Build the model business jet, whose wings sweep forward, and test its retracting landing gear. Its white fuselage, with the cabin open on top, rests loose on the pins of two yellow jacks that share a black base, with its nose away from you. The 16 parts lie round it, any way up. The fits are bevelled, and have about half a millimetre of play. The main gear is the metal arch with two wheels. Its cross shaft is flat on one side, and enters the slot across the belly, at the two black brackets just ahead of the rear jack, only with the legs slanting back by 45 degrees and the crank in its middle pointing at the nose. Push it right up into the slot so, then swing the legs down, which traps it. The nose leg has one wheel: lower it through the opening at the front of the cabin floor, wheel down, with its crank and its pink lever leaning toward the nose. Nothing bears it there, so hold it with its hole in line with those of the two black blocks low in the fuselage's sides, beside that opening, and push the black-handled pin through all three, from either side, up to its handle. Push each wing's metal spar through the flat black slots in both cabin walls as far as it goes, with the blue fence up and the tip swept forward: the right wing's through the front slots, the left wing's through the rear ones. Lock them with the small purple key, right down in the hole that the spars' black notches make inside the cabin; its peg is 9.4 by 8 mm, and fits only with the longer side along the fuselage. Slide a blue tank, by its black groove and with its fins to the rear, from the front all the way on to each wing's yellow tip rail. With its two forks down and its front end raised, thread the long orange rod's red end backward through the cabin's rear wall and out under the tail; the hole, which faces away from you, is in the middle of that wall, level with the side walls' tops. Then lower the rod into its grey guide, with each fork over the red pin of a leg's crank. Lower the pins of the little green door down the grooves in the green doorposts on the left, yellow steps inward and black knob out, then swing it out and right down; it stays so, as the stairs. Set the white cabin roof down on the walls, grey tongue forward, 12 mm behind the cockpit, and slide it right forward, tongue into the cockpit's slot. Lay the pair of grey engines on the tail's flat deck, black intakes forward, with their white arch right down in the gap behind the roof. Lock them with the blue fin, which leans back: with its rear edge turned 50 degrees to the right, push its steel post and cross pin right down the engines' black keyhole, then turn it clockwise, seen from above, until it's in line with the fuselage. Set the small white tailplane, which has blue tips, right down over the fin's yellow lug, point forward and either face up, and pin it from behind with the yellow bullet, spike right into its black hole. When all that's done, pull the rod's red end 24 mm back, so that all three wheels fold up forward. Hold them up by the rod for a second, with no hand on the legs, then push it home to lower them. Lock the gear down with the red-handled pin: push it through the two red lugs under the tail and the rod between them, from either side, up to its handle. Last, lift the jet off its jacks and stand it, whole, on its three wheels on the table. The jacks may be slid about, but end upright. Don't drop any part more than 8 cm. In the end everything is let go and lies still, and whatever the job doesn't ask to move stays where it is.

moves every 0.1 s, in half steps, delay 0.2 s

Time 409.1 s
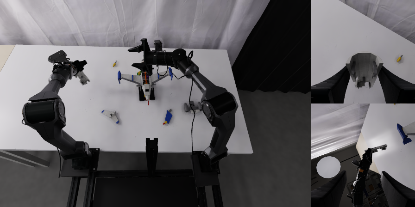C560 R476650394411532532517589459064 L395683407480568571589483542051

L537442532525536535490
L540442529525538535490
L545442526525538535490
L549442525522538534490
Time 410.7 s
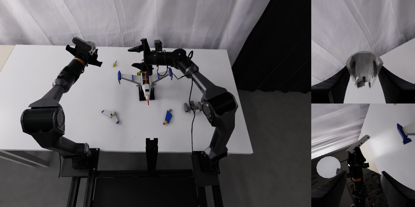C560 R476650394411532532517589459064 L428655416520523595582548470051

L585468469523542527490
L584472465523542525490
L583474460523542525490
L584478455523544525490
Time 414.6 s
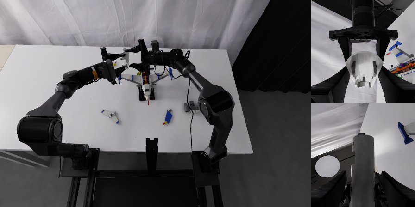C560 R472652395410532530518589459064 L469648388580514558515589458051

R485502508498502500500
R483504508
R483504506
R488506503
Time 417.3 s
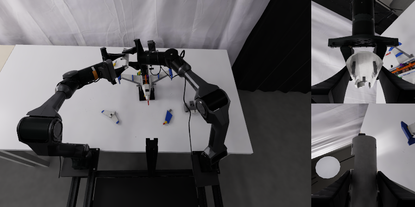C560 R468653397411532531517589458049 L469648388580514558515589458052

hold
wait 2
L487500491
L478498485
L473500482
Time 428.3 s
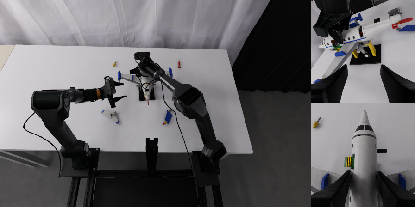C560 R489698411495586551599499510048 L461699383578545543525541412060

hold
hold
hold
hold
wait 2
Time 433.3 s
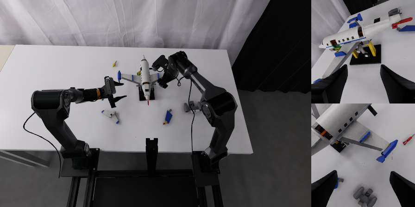C560 R523688391495596529562481576097 L461699383578545543525541412060

R545544475486474485500
R551548471486472483500
R542540478488478486500
R547544474488476484500
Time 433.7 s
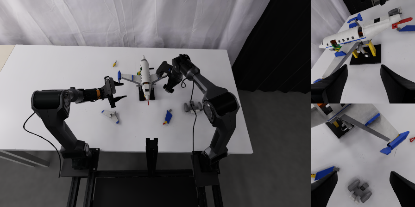C560 R530695387499598521547482586097 L461699383578545543525541412060

R556548474488472482500
R545538481490476486500
R549542482490474484500
R555546479489470482500
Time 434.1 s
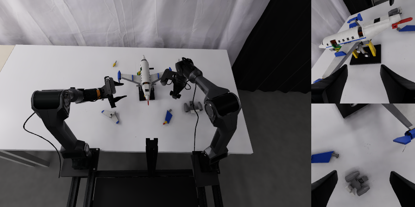C560 R537700382504599514533485593097 L461699383578545543525541412060

R543540483492476485500
R549544482489474482500
R553546481489472482500
R545540483492476485500
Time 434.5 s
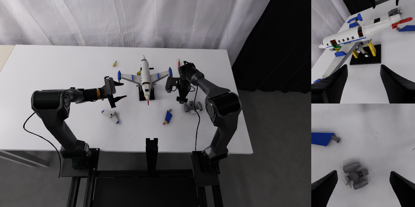C560 R544706379511599510518488598097 L461699383578545543525541412060

R545542481490476484500
R541542484490478486500
R541542484490478486500
R536538485491484488500
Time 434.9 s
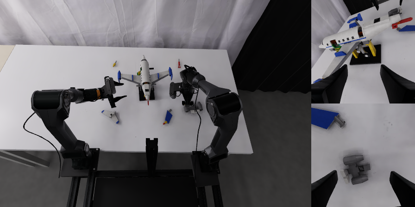C560 R551710376518598507503492600097 L461699383578545543525541412060

R530536487493486489500
R528532487494488491500
R524530490494490491500
R522528491492492494500
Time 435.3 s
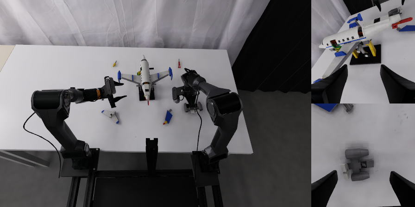C560 R554713374522597507495494600097 L461699383578545543525541412060

R520528491492492494500
R520530489492492494500
R522530489492492494500
R518526489495494495500
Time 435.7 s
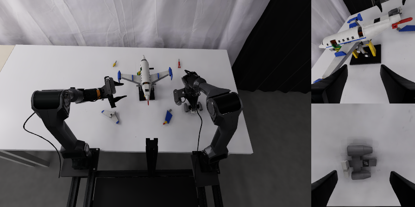C560 R556714374524597506490496599097 L461699383578545543525541412060

R513522493495498497500
R509518494
R507518494
R507518494
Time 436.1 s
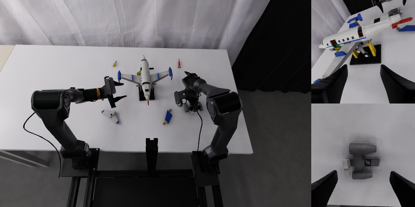C560 R558716373525597506488497599097 L461699383578545543525541412060

R507518494
R507514496
R503508497
R502504500
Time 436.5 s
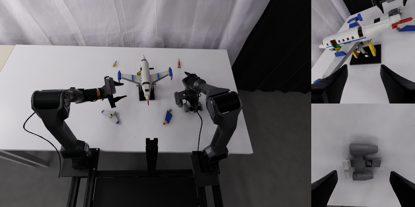C560 R558717373526597504488499599097 L461699383578545543525541412060

hold
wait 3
R502512500
R504526501
R504534501
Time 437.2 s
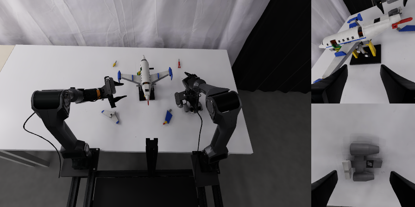C560 R559718373526597504488499599097 L461699383578545543525541412060

R505532503
R505526503
R503516503
R503514503
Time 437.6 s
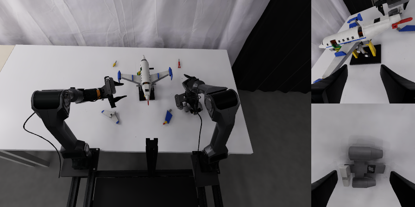C560 R560723373526597504487500599097 L461699383578545543525541412060

R500514502
R502516501
R502516501
R502512501
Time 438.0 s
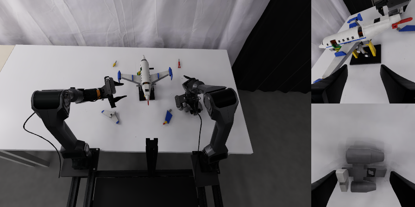C560 R560726373526597504487500599097 L461699383578545543525541412060

R500508502
hold
hold
hold
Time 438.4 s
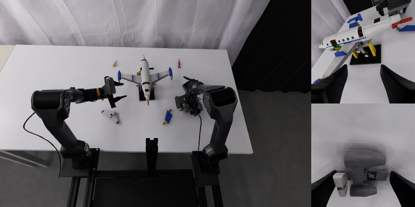C560 R560728373526597504487500599097 L461699383578545543525541412060

hold
R500500500500500500460
R500500500500500500460
R500500500500500500460
R500500500500500500460
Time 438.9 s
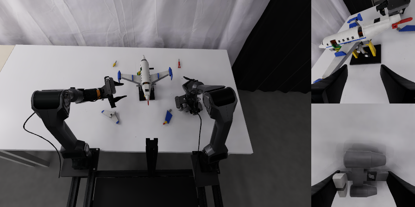C560 R560728373526597504488499599083 L461699383578545543525541412060

R500500500500500500460
R500500500500500500460
hold
hold
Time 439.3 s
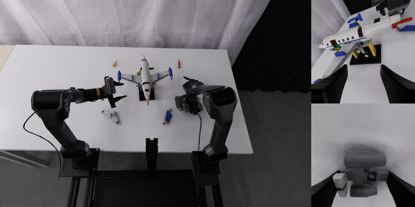C560 R560728373526597504488499599083 L461699383578545543525541412060

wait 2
R499476502 L516484508499500494500
R497452503502498501490 L533464519498500490500
R485426532514492507490 L560434535498498482490
R475404557523486511490 L575410548496494474490
R465390576532482515490 L587394553497494470487
R461382579537478516490 L589386555496492468492
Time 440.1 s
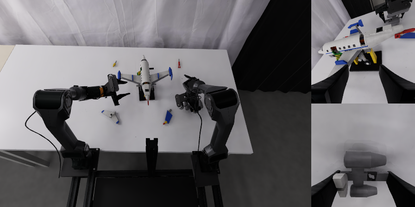C560 R559720377524597511484493598083 L470693386582540542527538411052

R463388579541478515490 L590382557496492468490
R463396579543476514490 L590382557496492468494
R468418571540478511490 L578396549495494472500
R469432567537480510490 L566414542494494475500
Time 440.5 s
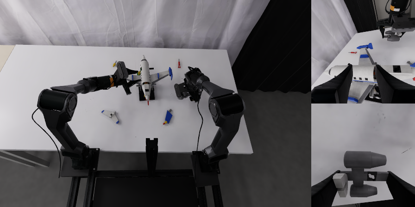C560 R554704391514593533472471592083 L487674396586525544536531412039

R471440560535484510490 L559430539495494479500
R478450544527488508490 L540452529496494484500
R476448555533486509490 L535454527496496484500
R471442569541482509490 L538450528496496484500
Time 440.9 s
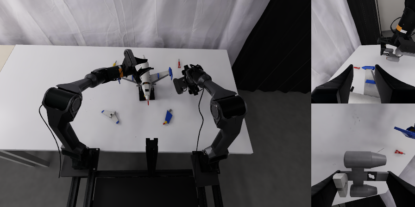C560 R550699398508589546467459585083 L496664401587517545540526412039

R463436579549478509490 L528460522497496488500
R461434579551476508490 L516472515498498492500
R457434570549474509490 L504486509
R455436562547474509490 L500490508
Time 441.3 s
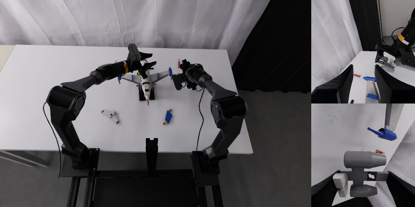C560 R545691409497575566461438568083 L500660404588513546543522412039

R451438555547472507490 L499490506
R450436549547472507490 L499490504
R446432540547472509490 L499492504
R444428534546472510490 L499494502
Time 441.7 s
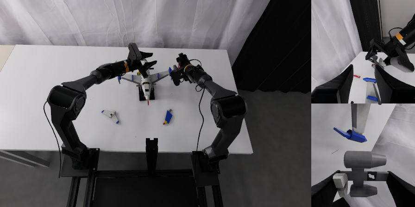C560 R538684418483557580456423545083 L501659404588513546543521412039

R444424526546470510490 L499496502
R443422520546470512490
R443422510545470514490
R443422501545470514490
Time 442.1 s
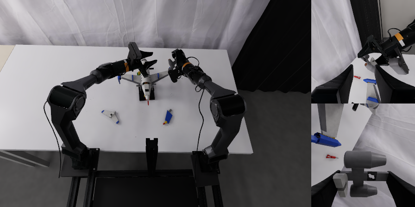C560 R529675422467536587454413519083 L501659404588512546543521412039

R443420493545470514490
R445420486545470514490
R462438488531478511490
R468444485527480510490
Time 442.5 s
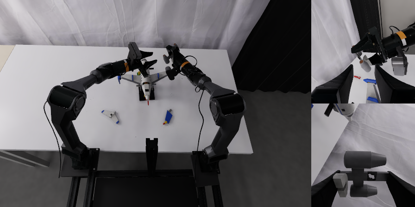C560 R521665421451515586460409493083 L501659404588512546543521412039

R472448484525482510490
R471450482525482510490
R478456485521486509490
R482460486518488508490
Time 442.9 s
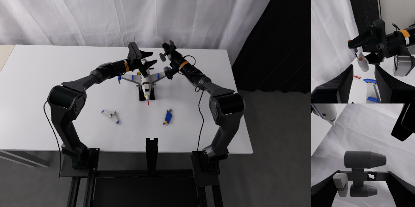C560 R516661419443505582464409481083 L501659404588512546543521412039

R487464487516490506490
R488468486516492506490
R489470488514492507490
R489470488514492507490
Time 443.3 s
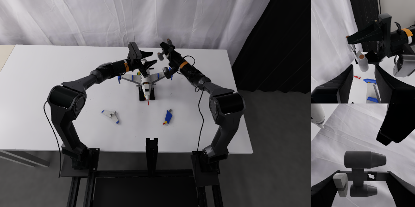C560 R514657417438497579468409472083 L501659404588512546543521412039

R489468488514492507490
R491470488514492505490
R494474491511494503490
R497480497507498502490
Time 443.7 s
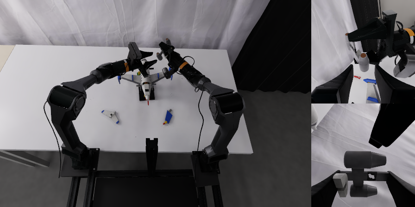C560 R512655416435492576471410467083 L501659404588512546543521412039

R500482498505500503490
R500482498505500503490
R500482498505500503490
R500484498505500503490
R500484500
R500486500
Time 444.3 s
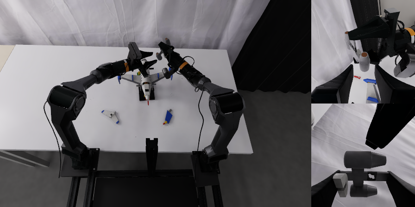C560 R512654415435491575472411465083 L501659404588512546543521412039

R502488500
R502490500
R500492500
R500492500
